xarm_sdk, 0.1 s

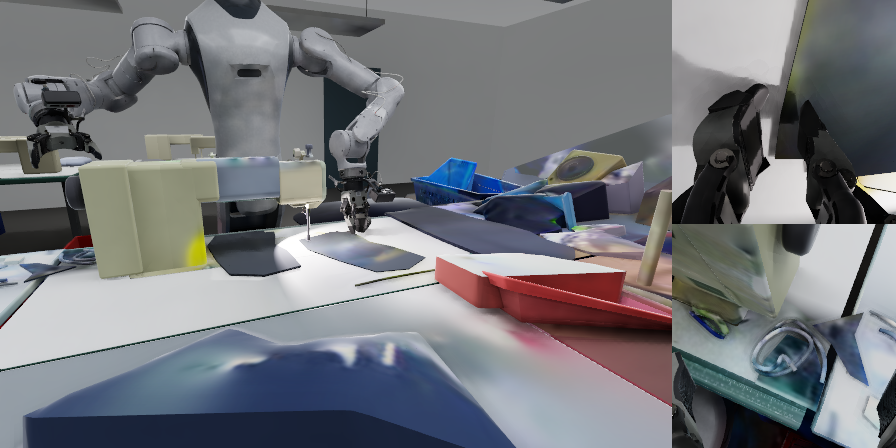R 250 -442 231, 75 32 -59, 38 -93 -2, 121. L 357 243 17, 24 0 -97, 28 -96 7, 18. Camera 1241 -180 308, -89 36 -27, 38 93 0
right.set_servo_cartesian([250.4, -441.8, 230.5, -178.4, -54.0, 21.0])
right.set_gripper_position(850)
left.set_servo_cartesian([357.4, 243.2, 16.8, 175.9, -13.0, 17.5])
left.set_gripper_position(124)

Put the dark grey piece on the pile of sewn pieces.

left.set_servo_cartesian([356.5, 243.8, 16.0, 176.0, -13.0, 17.3])
left.set_gripper_position(0)
